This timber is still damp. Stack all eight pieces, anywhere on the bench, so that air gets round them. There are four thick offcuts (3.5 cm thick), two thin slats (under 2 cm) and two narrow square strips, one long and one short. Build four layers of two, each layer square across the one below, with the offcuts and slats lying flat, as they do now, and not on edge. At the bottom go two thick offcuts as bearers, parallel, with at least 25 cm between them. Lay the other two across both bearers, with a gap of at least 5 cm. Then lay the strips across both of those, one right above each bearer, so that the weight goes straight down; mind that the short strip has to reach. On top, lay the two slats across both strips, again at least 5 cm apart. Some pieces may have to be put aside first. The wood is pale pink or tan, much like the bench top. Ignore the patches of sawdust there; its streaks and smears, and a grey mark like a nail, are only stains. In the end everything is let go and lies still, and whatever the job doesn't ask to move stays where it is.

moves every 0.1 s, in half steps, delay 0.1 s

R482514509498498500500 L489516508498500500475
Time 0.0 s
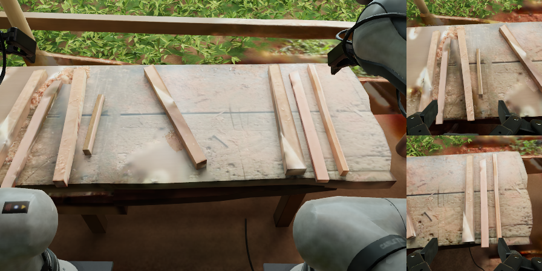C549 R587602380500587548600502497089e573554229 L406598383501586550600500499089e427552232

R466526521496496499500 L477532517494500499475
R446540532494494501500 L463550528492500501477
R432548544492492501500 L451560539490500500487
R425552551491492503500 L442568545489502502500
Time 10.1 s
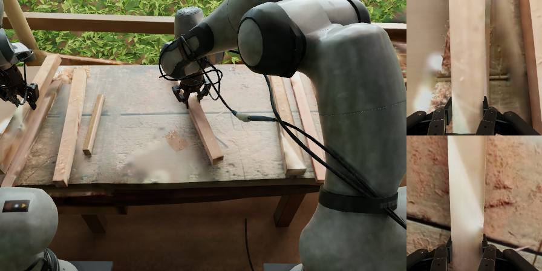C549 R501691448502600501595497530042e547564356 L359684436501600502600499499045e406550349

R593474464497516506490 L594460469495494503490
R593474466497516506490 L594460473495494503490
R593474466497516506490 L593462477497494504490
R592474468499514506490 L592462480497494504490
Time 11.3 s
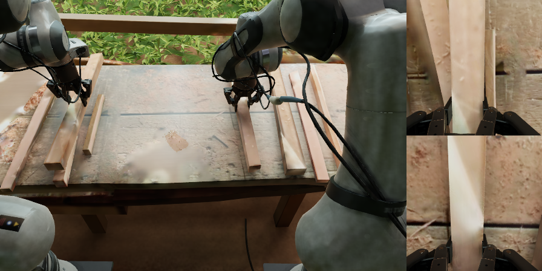C549 R545693444503600500600497505042e562554352 L404681436502600499600498500045e421543344

R524474476501502508490 L583466487501494506490
R502474478501498508490 L585466487501494506490
R491474480501498508490 L585466487501494506490
R489474480499498506490 L585466487501494504490
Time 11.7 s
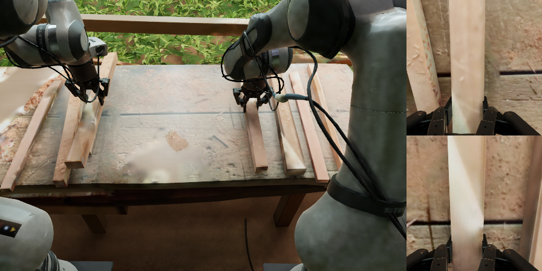C549 R551693443503600500600497502042e564553352 L418680437502600499600498500045e425543343

R489474482499496506490 L583466489501494504490
R493476483499496506490 L582464491501494504490
R496482487 L582464493501494506490
R500490490 L582464497501496506490
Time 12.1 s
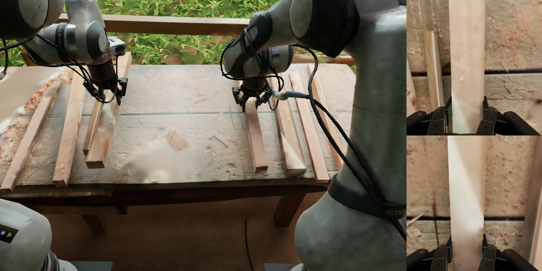C549 R550690442500600500600500504042e565551350 L434679437503600499600497501045e429542342

R503498496 L583466499501496506490
R502504498 L581470499501494506490
R502506502 L581478501499494506490
R499504504 L579490501499494506490
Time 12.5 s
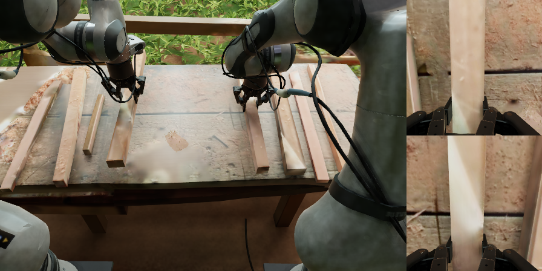C549 R550689441500600500600500504042e565549349 L449678437503600501600497501045e433543342

R499504504 L575502502499494508490
R499504504 L548502504499494508490
R499504504 L538514506499494508490
R499504504 L527518508499494508490
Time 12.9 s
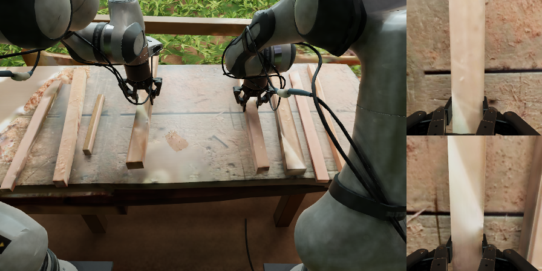C549 R550689440500600500600500504042e565549349 L459680437503600500600497501045e437544343

R499504504 L523520508499496506490
R499504504 L519512509501496506490
R499504506 L513512510503496507490
R499502506 L506510511503494507490
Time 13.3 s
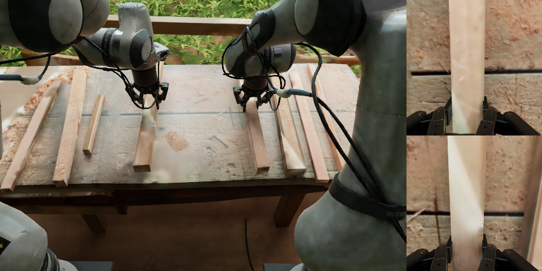C549 R550689440500600500600500504042e565550349 L464685437503600498600497501045e439547345

R499500506 L502508511503494507490
L502506511503496505490
L502506511505496505490
L502504511505496505490
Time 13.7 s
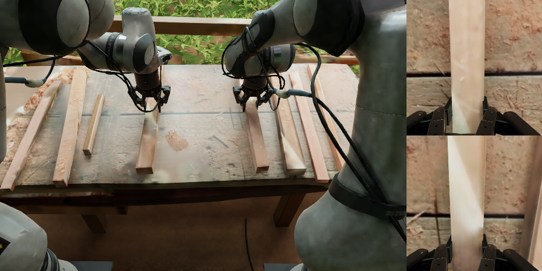C549 R550689441500600500600500504042e565550349 L465688437502600498600498502045e440550347

L503504509503496505490
L503500509503496505490
L501494508503496505490
L500490510503496505490
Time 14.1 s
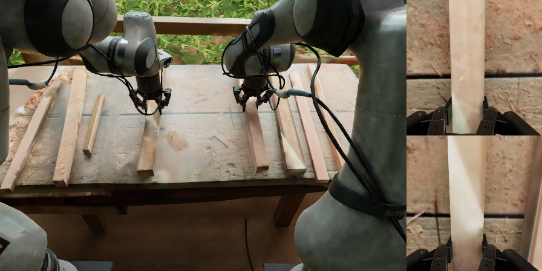C549 R550689441500600499600500504042e565550349 L465691437502600498600498501045e441551348

L499486508503494505490
L499484508505494505490
L499484508503494505490
L499484508503496505490
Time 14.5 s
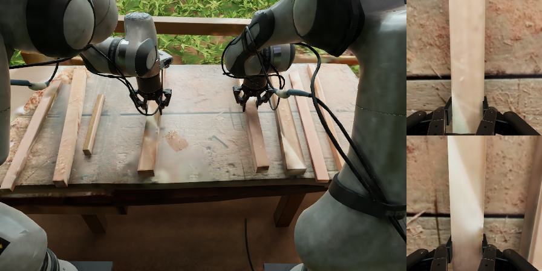C549 R550689441500600499600500504042e565550349 L465691438502600498600498502045e441551349

L497484506503498505490
L496488501
L496490497
L494492497
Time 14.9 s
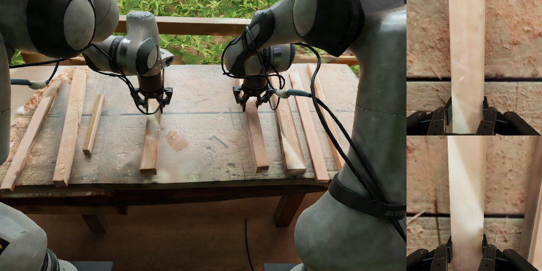C549 R550689441500600499600500504042e565550349 L466690439501600499600500503045e441551349

L494492497
L495492495
L495496493
L497498491
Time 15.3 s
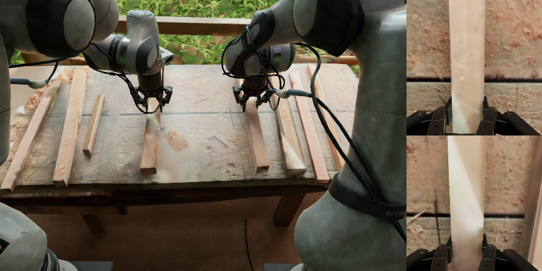C549 R550689441500600499600500504042e565550349 L465689439500600500600500503045e441551348

L497500491
L499500492
L499500496
hold
